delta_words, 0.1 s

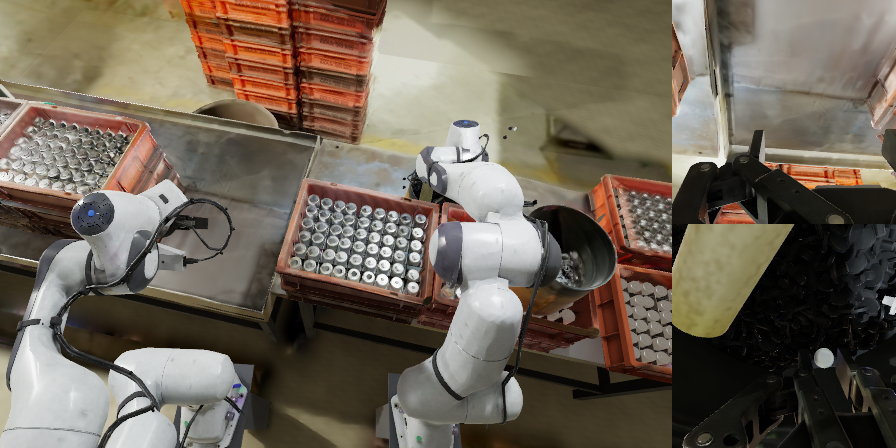R 399 1054 625, 10 95 -30, 95 -1 31, 24. L -365 804 452, 4 89 46, -100 1 7, 88. Camera 1192, 1 87 49, 100 -1 0

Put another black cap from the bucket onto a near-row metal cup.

R down 5 away 4 ccw 1 close 1
